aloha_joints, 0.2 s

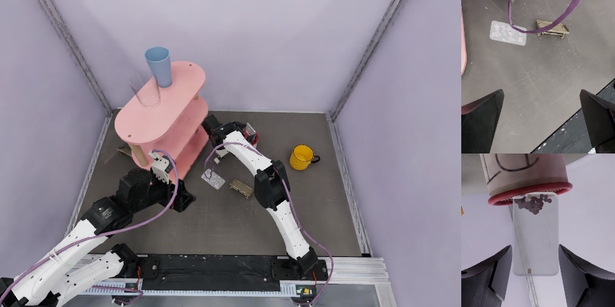R joints 37 140 131 -67 50 -94, 509 -121 151, 57 -51 -64, 76 62 18, 54. L joints -39 48 49 -31 6 -19, 204 108 227, 60 -62 -50, -53 -78 34, 88. Camera -108 -36 973, 53 -1 -85, 1 -100 2
[-0.673, 0.844, 0.861, -0.546, 0.113, -0.329, 0.99, 0.640, 2.446, 2.295, -1.168, 0.873, -1.642, 0.61]

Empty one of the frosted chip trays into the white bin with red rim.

[-0.673, 0.844, 0.861, -0.546, 0.113, -0.329, 0.99, 0.680, 2.402, 2.076, -0.909, 1.088, -1.729, 0.47]
